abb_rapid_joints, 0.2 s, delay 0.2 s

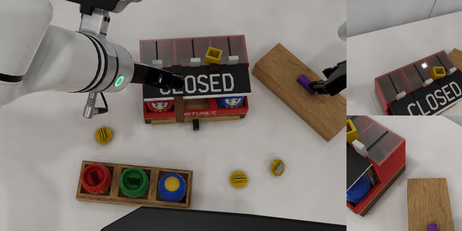R joints 53 55 8 78 -57 23 -30, 408 -288 103, 32 25 -91, 61 -79 0, 34. L joints -121 -63 26 -109 117 -6 -105, 373 27 243, 36 -34 -87, -46 -87 15, 64. Camera 105 21 764, 36 -3 -93, -8 -100 0
T_ROB_R: MoveAbsJ [52.6,55.3,8.5,78.2,-57.3,23.2,-30.5], vmax, fine, tool0;
T_ROB_R: g_MoveTo 33.8;
T_ROB_L: MoveAbsJ [-120.9,-63.0,25.6,-109.4,117.3,-5.9,-105.2], vmax, fine, tool0;
T_ROB_L: g_MoveTo 63.8;

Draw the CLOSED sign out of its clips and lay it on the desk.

T_ROB_R: g_MoveTo 33.6;
T_ROB_L: MoveAbsJ [-119.8,-64.1,23.2,-108.3,114.5,-8.6,-102.8], vmax, fine, tool0;
